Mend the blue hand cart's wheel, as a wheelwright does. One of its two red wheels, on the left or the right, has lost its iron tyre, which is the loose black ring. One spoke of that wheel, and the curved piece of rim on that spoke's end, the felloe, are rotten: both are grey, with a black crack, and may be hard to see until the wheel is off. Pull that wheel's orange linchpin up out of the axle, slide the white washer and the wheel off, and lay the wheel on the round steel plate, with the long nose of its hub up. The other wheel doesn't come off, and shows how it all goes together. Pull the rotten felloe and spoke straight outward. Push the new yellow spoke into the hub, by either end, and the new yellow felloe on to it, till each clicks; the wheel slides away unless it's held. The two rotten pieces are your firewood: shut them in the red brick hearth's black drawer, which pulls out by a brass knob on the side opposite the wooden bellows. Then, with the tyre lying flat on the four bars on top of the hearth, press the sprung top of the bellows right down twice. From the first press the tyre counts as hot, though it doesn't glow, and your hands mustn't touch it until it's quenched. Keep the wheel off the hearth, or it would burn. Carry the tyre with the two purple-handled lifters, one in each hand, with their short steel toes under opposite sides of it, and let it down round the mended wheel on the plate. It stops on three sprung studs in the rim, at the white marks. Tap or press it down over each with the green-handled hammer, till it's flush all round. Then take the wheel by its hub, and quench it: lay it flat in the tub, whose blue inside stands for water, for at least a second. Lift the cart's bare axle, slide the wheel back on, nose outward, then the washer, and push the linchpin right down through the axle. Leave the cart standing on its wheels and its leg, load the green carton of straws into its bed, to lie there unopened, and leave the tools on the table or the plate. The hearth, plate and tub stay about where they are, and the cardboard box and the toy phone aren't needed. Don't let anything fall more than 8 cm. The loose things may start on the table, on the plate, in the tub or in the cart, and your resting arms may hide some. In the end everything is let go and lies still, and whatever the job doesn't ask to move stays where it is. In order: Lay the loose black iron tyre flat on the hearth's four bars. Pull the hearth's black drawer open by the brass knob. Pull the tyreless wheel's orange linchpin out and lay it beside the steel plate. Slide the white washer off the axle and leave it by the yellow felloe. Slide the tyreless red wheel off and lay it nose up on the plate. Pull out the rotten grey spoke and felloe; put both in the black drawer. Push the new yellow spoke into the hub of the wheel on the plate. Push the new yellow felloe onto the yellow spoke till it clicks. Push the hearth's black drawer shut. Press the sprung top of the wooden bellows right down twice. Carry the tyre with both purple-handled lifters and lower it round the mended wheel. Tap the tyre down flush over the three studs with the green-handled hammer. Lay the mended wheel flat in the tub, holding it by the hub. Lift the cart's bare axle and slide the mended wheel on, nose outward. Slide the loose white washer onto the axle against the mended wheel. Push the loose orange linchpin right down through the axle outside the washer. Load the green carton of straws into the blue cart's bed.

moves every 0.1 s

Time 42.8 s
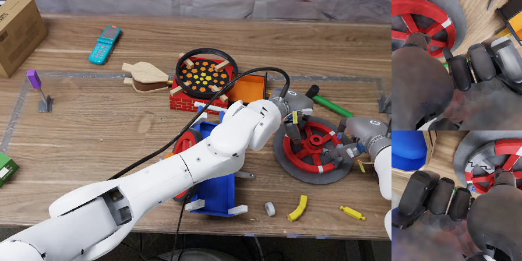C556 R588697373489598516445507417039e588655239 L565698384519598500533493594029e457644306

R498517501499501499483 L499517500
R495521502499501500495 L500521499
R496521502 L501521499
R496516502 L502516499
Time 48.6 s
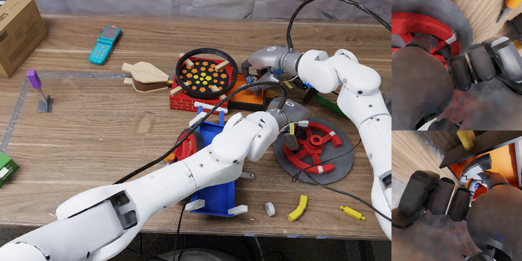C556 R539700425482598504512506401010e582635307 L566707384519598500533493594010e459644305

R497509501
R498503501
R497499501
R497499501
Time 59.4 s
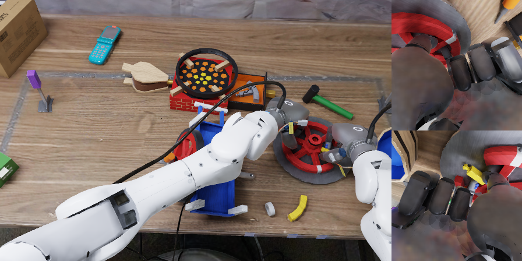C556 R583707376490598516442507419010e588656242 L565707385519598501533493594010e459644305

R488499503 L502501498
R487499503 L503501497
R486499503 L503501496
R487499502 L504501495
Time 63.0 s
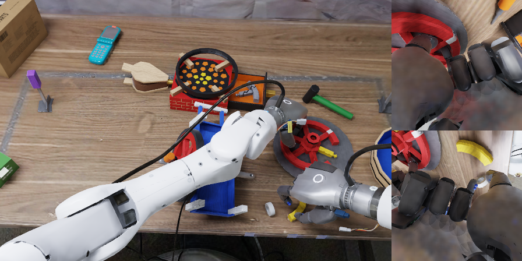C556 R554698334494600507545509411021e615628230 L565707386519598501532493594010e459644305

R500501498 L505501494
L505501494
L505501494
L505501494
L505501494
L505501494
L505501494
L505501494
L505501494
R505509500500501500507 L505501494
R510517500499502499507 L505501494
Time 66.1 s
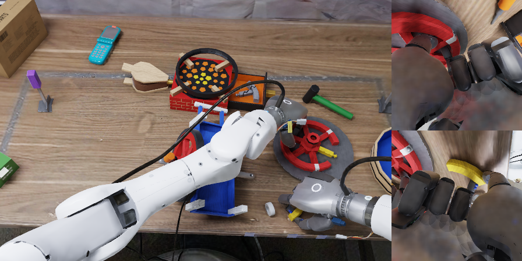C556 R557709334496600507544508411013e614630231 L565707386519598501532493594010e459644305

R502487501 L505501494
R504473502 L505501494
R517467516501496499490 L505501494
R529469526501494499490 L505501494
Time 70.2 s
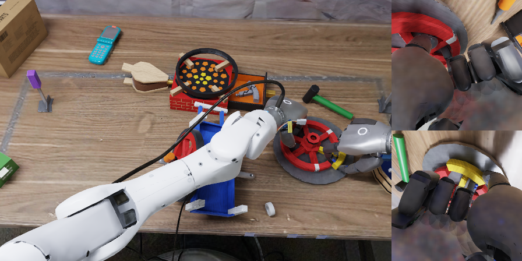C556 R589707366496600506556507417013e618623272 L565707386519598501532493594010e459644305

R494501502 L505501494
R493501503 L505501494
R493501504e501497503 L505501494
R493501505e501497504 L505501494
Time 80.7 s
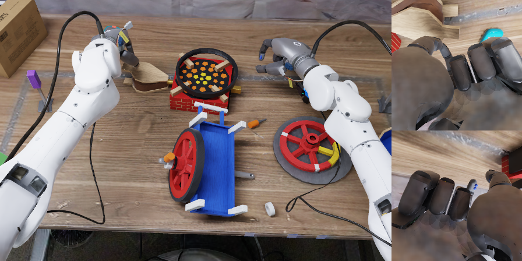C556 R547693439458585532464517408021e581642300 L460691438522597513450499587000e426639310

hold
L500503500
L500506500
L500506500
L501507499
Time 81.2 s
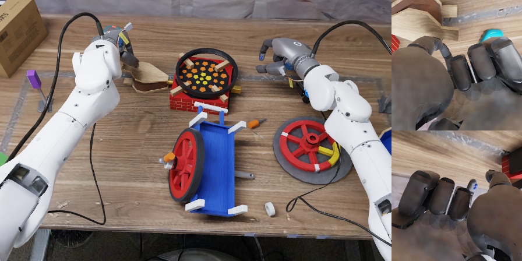C556 R547693439458585532464517408021e582642300 L459692439521597514450499587000e427639310

L502509499
L502508498
L501509498
L501509499
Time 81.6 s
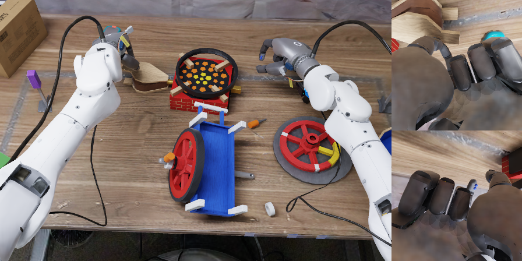C556 R547693439458585532464517408021e582642300 L459695439521597514450499587000e427640310

L501508498
L501508498
L502509499
L502509498
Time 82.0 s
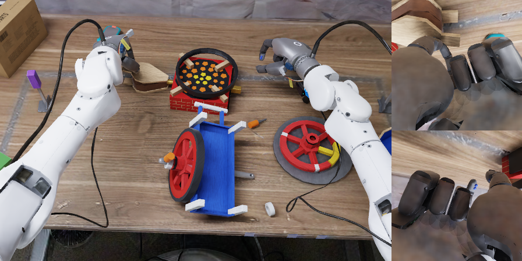C556 R547693439458585532464517408021e582642300 L459697439521597514450498587000e428640310

L502510497
L502511497
L502510497
L502511497
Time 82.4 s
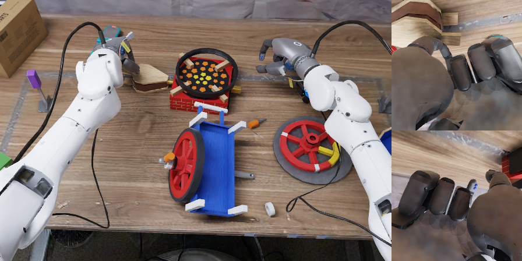C556 R547693439458585532464517408021e582642300 L459699439521597514450498586000e429640310

L503512497
L503511496
L503511496
L503512496
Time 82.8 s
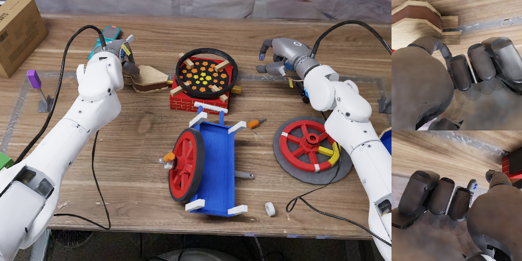C556 R547693439458585532464517408021e582642300 L459701439521597515450498586000e429640310

L504511496
L504512496
L504513496
L500500500500500500500
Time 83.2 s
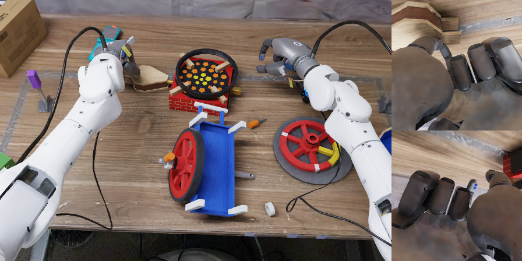C556 R547693439458585532464517408021e582642300 L459702440521597516450496586000e430640310

L500500500
hold
L500503499
L500496499
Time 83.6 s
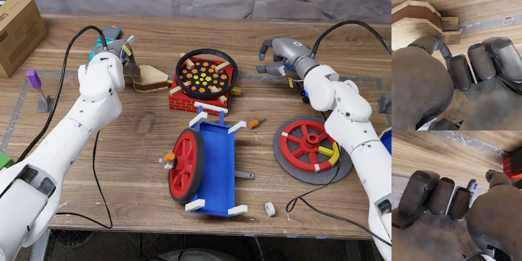C556 R547693439458585532464517408021e582642300 L459701440521597516450497586000e430640311

L500488499
L500483499
L500482500
L499488501
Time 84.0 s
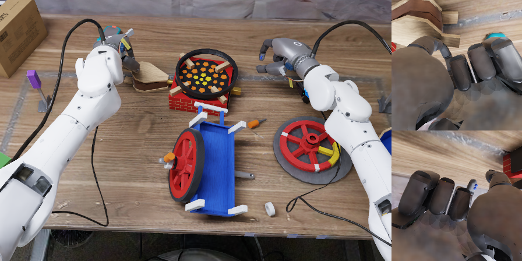C556 R547693439458585532464517408021e582642300 L459696440521597515450498586000e428639311

L499494501
L499498501
hold
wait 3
L500502500
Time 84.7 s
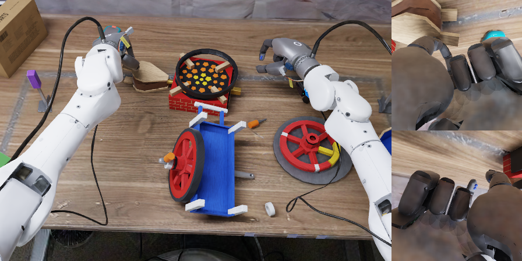C556 R547693439458585532464517408021e582642300 L459695440521597515450497586000e428639311

L500505499
L500506498
L501508497
L501510497
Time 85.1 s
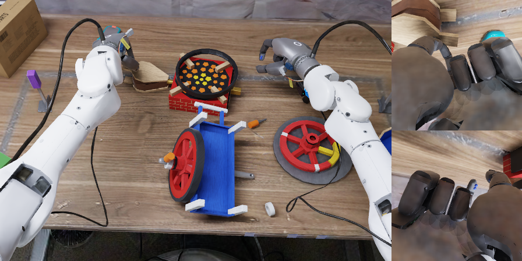C556 R547693439458585532464517408021e582642300 L459696440520597516450496586000e428639310

L501510497
L502510496
L502511496
L503511495
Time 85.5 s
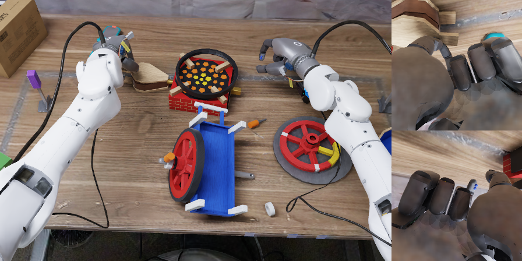C556 R547693439458585532464517408021e582642300 L459698440520597517450496586000e429640310

L503512495498501498500
L503513494498501498500
L503512495
L503513494
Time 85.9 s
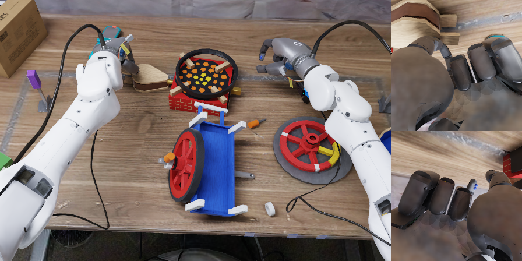C556 R547693439458585532464517408021e582642300 L459700440521596517450496587000e429640310

L503515494
L503514493
L504514493497500499500
L504515493497501499500
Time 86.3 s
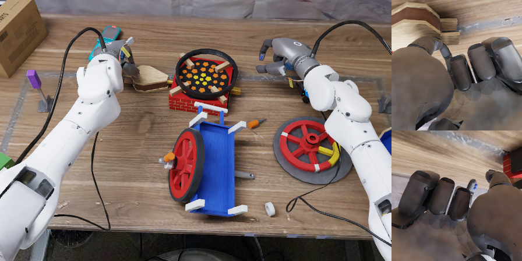C556 R547693439458585532464517408021e582642300 L459702440521596517450496587000e429640310

L504514493497501499500
L500500500500500500500
hold
hold
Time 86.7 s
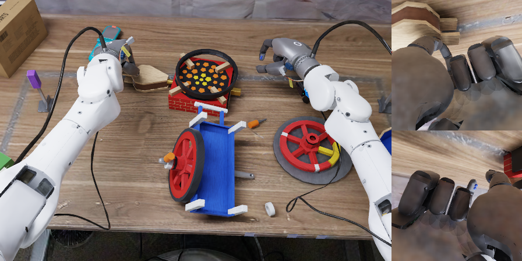C556 R547693439458585532464517408021e582642300 L459702440521596517450496587000e429640310

L500502499
L500495499
L501488499
L500484499
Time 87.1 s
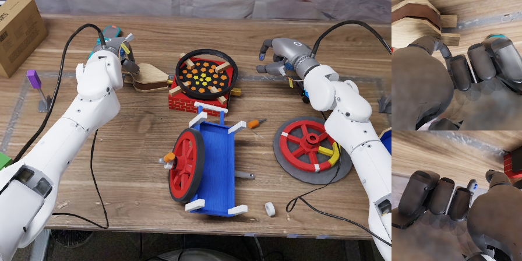C556 R547693439458585532464517408021e582642300 L459699440521596516450496587000e428640310

L500483500
L499489501
L499494501
hold
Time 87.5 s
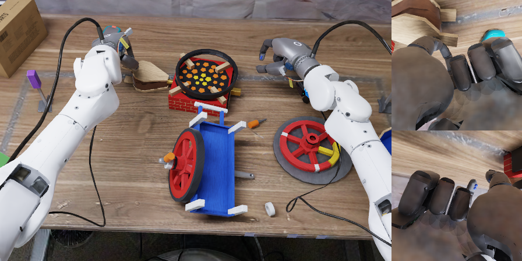C556 R547693439458585532464517408021e582642300 L459695440521596516450496587000e427639310

hold
hold
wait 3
R514498497499500498518 L491489496500502500538
R527495493497500496518 L481476493500503499538
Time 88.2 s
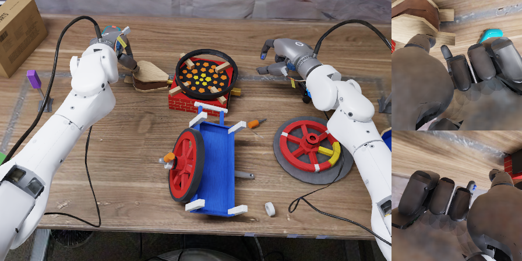C556 R550693438459586531465516408033e584641299 L457692439521597515452497588024e423639309

R543490490497501494508 L469464490501504498522
R549487488497501493500 L465459487502506498500
R553487487496501492500 L456465484502506499500
R553487487496501492500 L451473482501506498500
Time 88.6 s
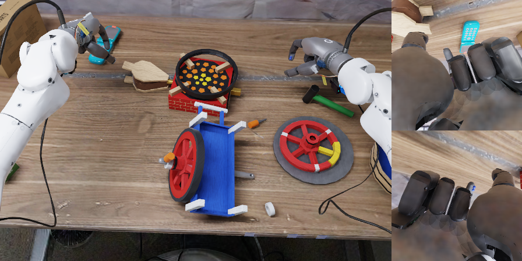C556 R569689432469591525466514407037e594639294 L442679433525596515460497591036e408636302

R552486487496500492500 L447484480501506498500
R552487486496500492500 L443490479501506499500
R552486487496500492500 L442494478501506499500
R552487487496500492500 L441495479501506499500
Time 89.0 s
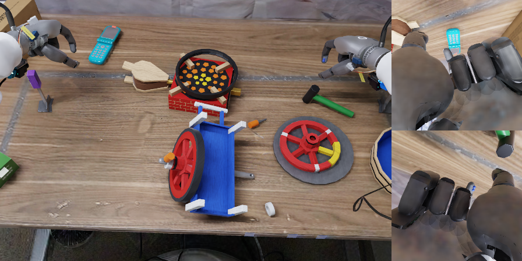C556 R590685426479596519467511406037e603633291 L421674425529595513470496595036e394630293

R553486487497501492500 L443500480500506499500
R554486488496501492500 L445504481500505498500
R553487487496501492500e520476497 L453508484500504498500
R553486488496501492500e518475498 L461511487500504499500
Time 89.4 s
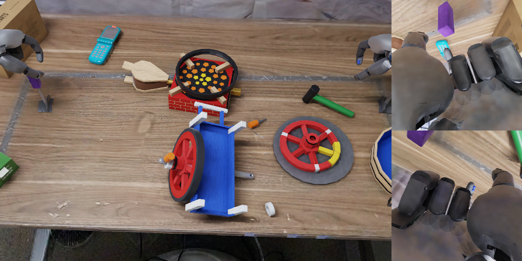C556 R610680420489599513467509406037e610625289 L402676418531594511478496598036e388625290

R551488488496500492500 L474508492500503499500
R546489489496500493500 L480505495500501498500
R538490491497500494500 L491501498
R532491492498500495500 L496499500
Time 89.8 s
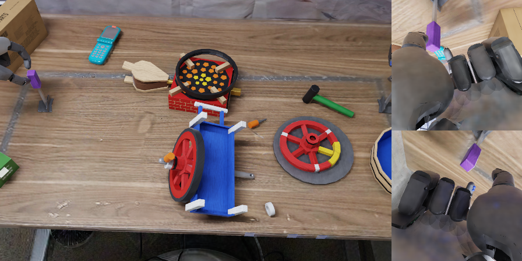C556 R627676415498600508468507405037e614618289 L395679416533594509480497598036e388623292

R523494494498500496500 L501498501
R518496496498501497500 L501498501
R509497499 L501498501
R503499500 L501498501
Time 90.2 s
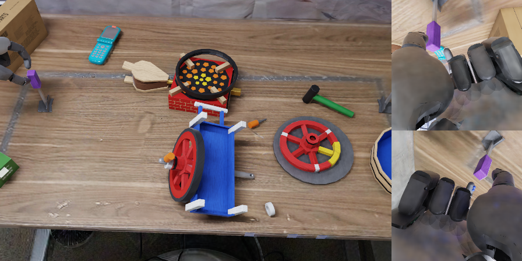C556 R633674414502600506467506406037e615616290 L395679416533594510480497598036e388623292

L501498501
L501498501
hold
hold
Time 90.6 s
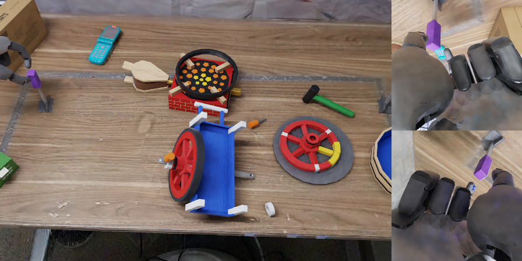C556 R633674413502600506468506406037e615616290 L395678416533594510480497598036e388623292

hold
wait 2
R501508501500498500500 L502508500500501500500
R502516502500496500500 L505515500
R502520502500497501500 L506520500500501501500
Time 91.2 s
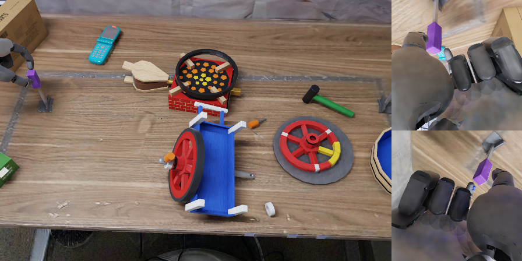C556 R634678414502600506471506404037e614616292 L396681417533594510481496598036e389624293

R501519503 L507520500
R500515502 L505516500
R499512501 L504513501
R499506501 L502507501
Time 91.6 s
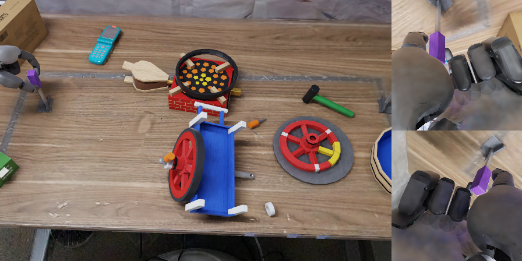C556 R634684414501600506471506404037e612616294 L398687417533594510481496598036e390625294

R499502501 L501503500
R498500501
hold
hold
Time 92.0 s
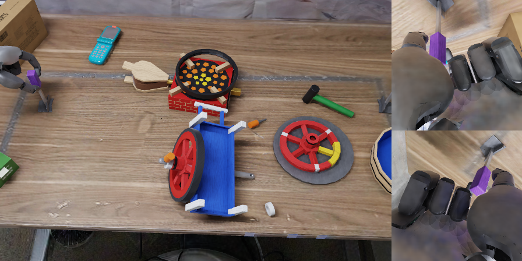C556 R634684414501600506472506404037e612616295 L398687417533594510481496598036e390625294

hold
hold
hold
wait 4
R500500500500499500461 L500500500500500500463
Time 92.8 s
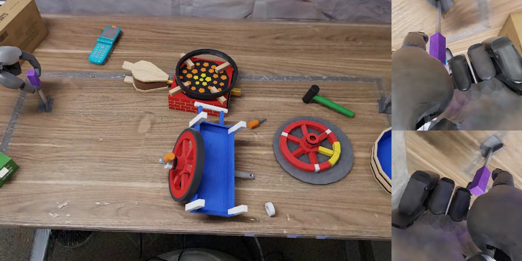C556 R634684414501600506472506404028e612616295 L398687417533594510481496598027e391625294

R500500500500499500461 L500500500500500500463
R501500500500500499484 L500500500500500500484
R500500500500500499484 L500501500500500500484
R501500499499500500484 L500501500500500500484
